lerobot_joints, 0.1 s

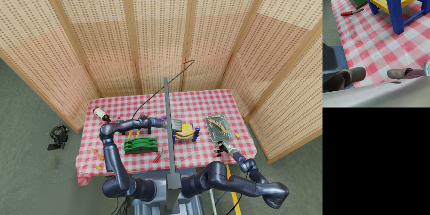R joints -24 -72 61 -104 46 8 244, 265 -377 85, 16 81 -57, 85 -40 -34, 34, tips -11 91 121, -27 119 148, -30 76 98, -43 78 82, -58 81 72. L joints -81 -77 -43 -82 -125 24 -119, 372 -76 206, -1 13 -99, 6 -99 -13, 26, tips -3 91 117, 15 113 147, 17 78 90, 32 83 76, 51 85 69. Camera -151 23 1282, 56 -2 -83, -7 -100 -2
{"right_j1.pos": -23.6, "right_j2.pos": -71.6, "right_j3.pos": 60.9, "right_j4.pos": -103.7, "right_j5.pos": 45.5, "right_j6.pos": 8.0, "right_j7.pos": 244.3, "right_grip.pos": 36, "right_thumb_x.pos": -11.0, "right_thumb_y.pos": 90.6, "right_thumb_z.pos": 120.9, "right_index_x.pos": -27.2, "right_index_y.pos": 119.2, "right_index_z.pos": 148.5, "right_middle_x.pos": -29.7, "right_middle_y.pos": 76.4, "right_middle_z.pos": 97.7, "right_ring_x.pos": -42.9, "right_ring_y.pos": 78.3, "right_ring_z.pos": 81.5, "right_little_x.pos": -58.5, "right_little_y.pos": 81.2, "right_little_z.pos": 72.2, "left_j1.pos": -80.6, "left_j2.pos": -77.3, "left_j3.pos": -42.7, "left_j4.pos": -82.5, "left_j5.pos": -125.4, "left_j6.pos": 23.6, "left_j7.pos": -119.3, "left_grip.pos": 28, "left_thumb_x.pos": -3.0, "left_thumb_y.pos": 91.3, "left_thumb_z.pos": 117.1, "left_index_x.pos": 15.5, "left_index_y.pos": 113.1, "left_index_z.pos": 146.8, "left_middle_x.pos": 16.8, "left_middle_y.pos": 78.3, "left_middle_z.pos": 90.4, "left_ring_x.pos": 31.8, "left_ring_y.pos": 83.4, "left_ring_z.pos": 75.8, "left_little_x.pos": 50.5, "left_little_y.pos": 85.5, "left_little_z.pos": 68.5}

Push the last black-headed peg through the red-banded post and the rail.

{"right_j1.pos": -27.6, "right_j2.pos": -76.0, "right_j3.pos": 58.9, "right_j4.pos": -98.1, "right_j5.pos": 38.2, "right_j6.pos": -2.8, "right_j7.pos": 237.6, "right_grip.pos": 42, "right_thumb_x.pos": -10.9, "right_thumb_y.pos": 90.9, "right_thumb_z.pos": 120.3, "right_index_x.pos": -27.2, "right_index_y.pos": 118.5, "right_index_z.pos": 148.3, "right_middle_x.pos": -29.7, "right_middle_y.pos": 76.4, "right_middle_z.pos": 97.7, "right_ring_x.pos": -42.9, "right_ring_y.pos": 78.3, "right_ring_z.pos": 81.6, "right_little_x.pos": -58.4, "right_little_y.pos": 81.2, "right_little_z.pos": 72.0, "left_j1.pos": -80.6, "left_j2.pos": -77.5, "left_j3.pos": -42.7, "left_j4.pos": -82.5, "left_j5.pos": -125.4, "left_j6.pos": 23.7, "left_j7.pos": -119.2, "left_grip.pos": 0, "left_thumb_x.pos": -3.0, "left_thumb_y.pos": 91.2, "left_thumb_z.pos": 117.3, "left_index_x.pos": 15.5, "left_index_y.pos": 112.7, "left_index_z.pos": 146.7, "left_middle_x.pos": 16.8, "left_middle_y.pos": 78.3, "left_middle_z.pos": 90.4, "left_ring_x.pos": 31.8, "left_ring_y.pos": 83.4, "left_ring_z.pos": 75.8, "left_little_x.pos": 50.5, "left_little_y.pos": 85.5, "left_little_z.pos": 68.5}
